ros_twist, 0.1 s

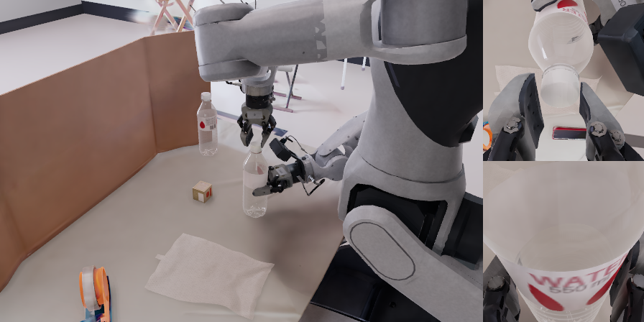R 377 80 99, 66 74 -14, 75 -66 0, 71. L 369 70 231, 0 0 -100, -95 -32 0, 30. Camera -118 891 779, 46 -71 -53, -84 -54 0

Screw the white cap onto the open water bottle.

right_twist: {linear: {x: 0.000, y: 0.000, z: 0.000}, angular: {x: 0.00, y: 0.00, z: 0.00}}
right_gripper: {position: 0.031}
left_twist: {linear: {x: -0.004, y: 0.001, z: 0.000}, angular: {x: -0.05, y: -0.02, z: -1.22}}
left_gripper: {position: 0.000}
